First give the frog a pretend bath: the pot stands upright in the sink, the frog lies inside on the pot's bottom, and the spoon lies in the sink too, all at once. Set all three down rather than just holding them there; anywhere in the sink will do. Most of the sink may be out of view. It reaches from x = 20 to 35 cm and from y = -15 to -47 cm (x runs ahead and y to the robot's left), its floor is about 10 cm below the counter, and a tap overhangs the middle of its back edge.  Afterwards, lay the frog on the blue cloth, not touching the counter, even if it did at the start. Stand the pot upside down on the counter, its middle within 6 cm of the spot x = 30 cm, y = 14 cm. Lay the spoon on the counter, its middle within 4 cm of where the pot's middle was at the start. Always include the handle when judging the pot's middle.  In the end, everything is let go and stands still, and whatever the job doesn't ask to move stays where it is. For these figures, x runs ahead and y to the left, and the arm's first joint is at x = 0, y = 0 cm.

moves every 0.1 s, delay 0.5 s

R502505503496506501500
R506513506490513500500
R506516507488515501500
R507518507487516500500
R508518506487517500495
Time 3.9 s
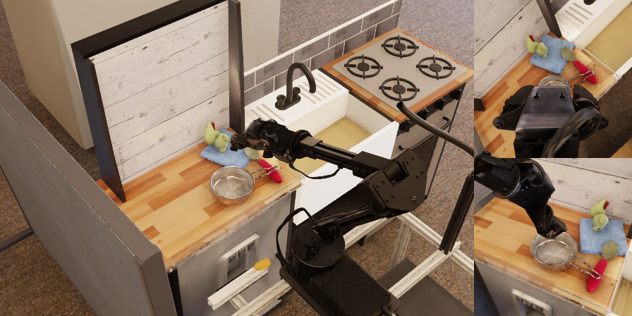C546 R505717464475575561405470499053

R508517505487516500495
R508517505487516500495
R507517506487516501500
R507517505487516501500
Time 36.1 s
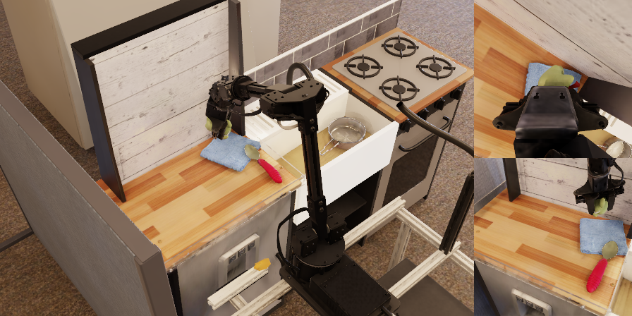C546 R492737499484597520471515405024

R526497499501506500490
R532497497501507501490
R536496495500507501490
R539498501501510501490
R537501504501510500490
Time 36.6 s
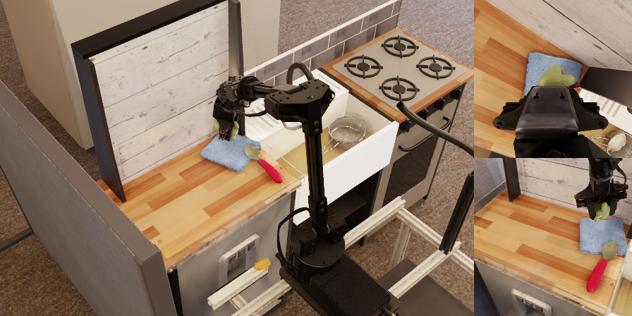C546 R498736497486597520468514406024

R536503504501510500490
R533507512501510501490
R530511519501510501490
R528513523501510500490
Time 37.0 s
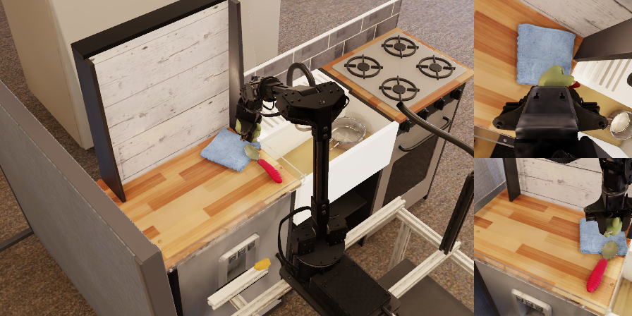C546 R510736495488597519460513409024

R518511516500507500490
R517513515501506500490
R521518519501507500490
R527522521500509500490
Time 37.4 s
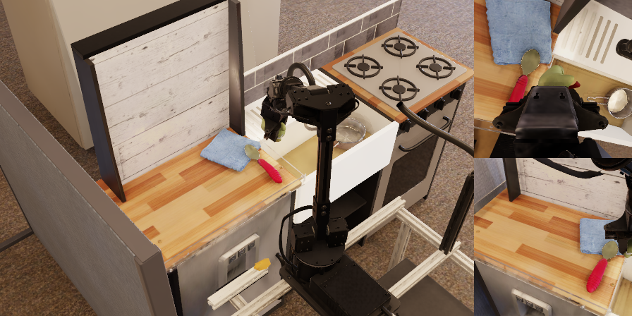C546 R524737498491597521449514415024

R528524519500509500490
R527523518501509500490
R527524518501509500490
R530521516501509500490
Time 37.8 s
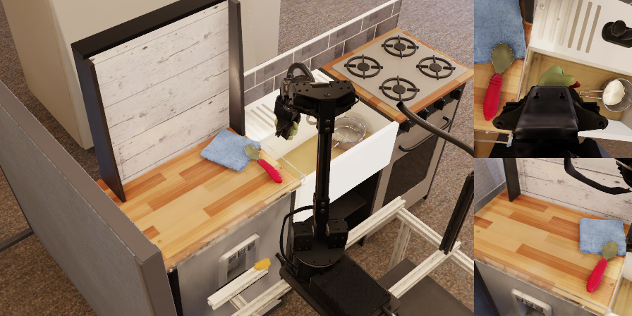C546 R532743505493597522440514421024

R534517515501510500490
R534514513500510500490
R533512515500509500490
R533510517500509500490
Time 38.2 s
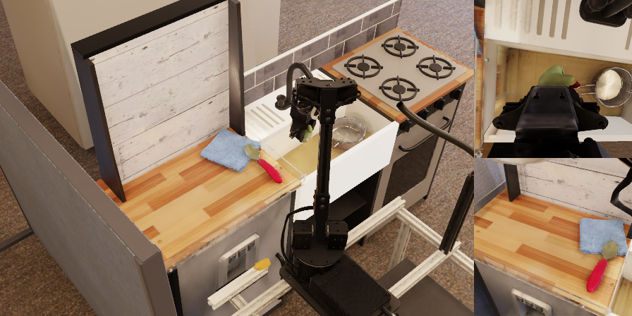C546 R542752512495597523432513428023

R535509518501509500490
R533510521500509500490
R530511523500509500490
R528511525500509499490
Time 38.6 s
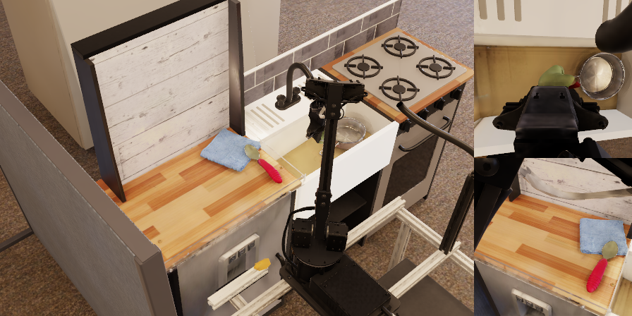C546 R554757518498597525424514437023

R517508514499505499490
R511515509500502499490
R509520509
R508522509500502500490
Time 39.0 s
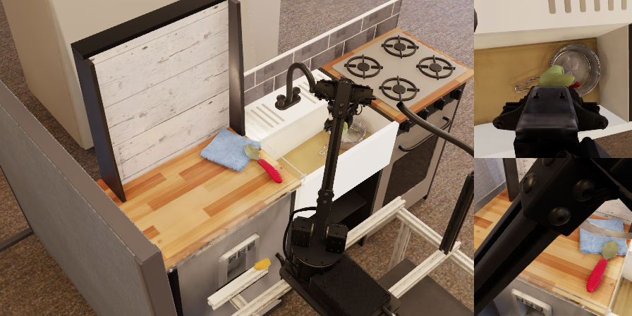C546 R565759525500597526417514446023

R508518507
R507513506
R505511504
R504511502
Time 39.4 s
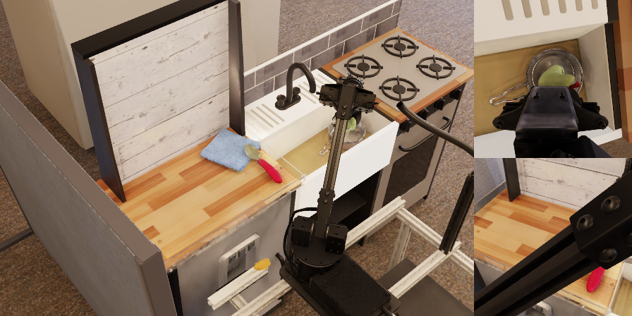C546 R570764532502597526414515451023

R504510502
R504509502
R504509502
R504509502
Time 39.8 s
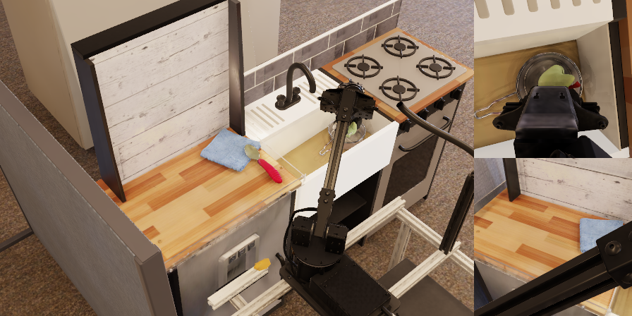C546 R572768534502597526414515451023

R503508501
R503505500500502500522
R503503501500501499522
R503502501500501499516
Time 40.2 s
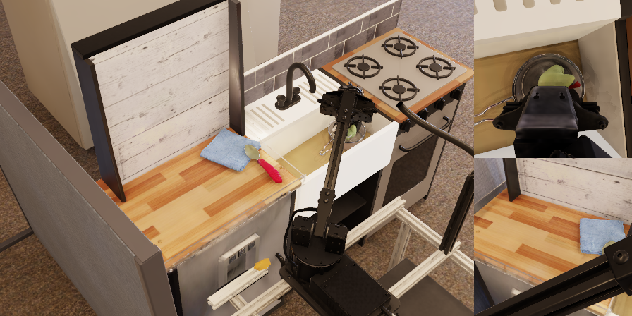C546 R572771535502597526414514451023

R503502500
R502503499
R502503499
R502503500
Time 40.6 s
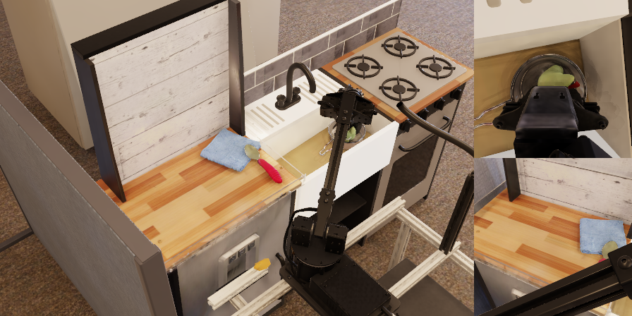C546 R572773535502597525414514452034

R502503500
R502503499
R502503499
R502503500
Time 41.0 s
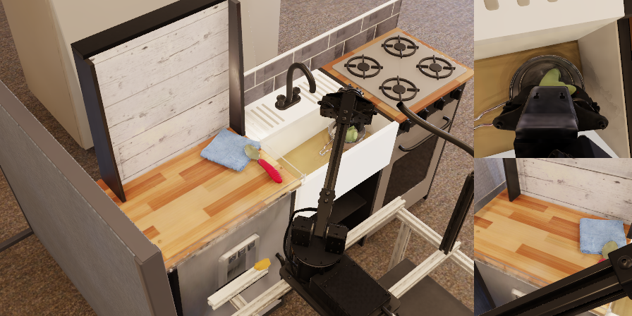C546 R572773536502597526413515452043

R502503500
R502503499
R502503499
R502503500
R502503500
R502503499
R502503499
R502503500
R502503500
R502503499
R502503499
R502503500
R502503500
R502503499
R502503499
R502503500
R502503500
R502503499
R502503499
R502503500
R502503500
R501489495
R499475490
R490469482499500500500
R482465479499499500500
R476478477498499500500
R472488478497498500500
R470494479497497500500
R470493481498498500500
R472491481498498499500
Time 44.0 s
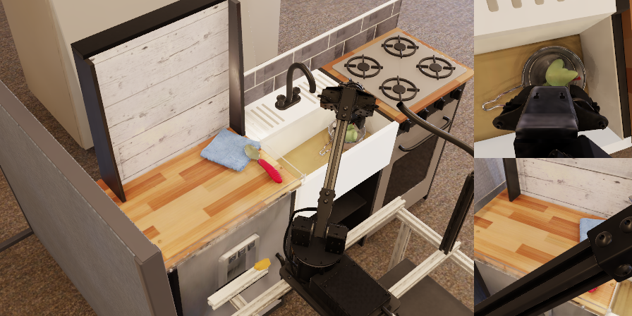C546 R570763528501597522413512452043

R471492482498498499500
R471489482498498500500
R472486482498497500500
R473484481498497500500
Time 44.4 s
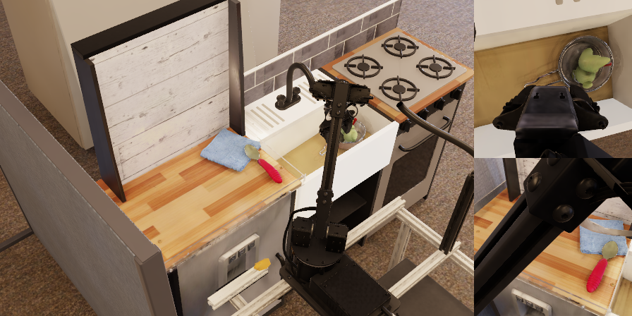C546 R560760520499599517413508450043

R484489489
R480483486498498500495
R471474479497499500495
R470475476497498500500
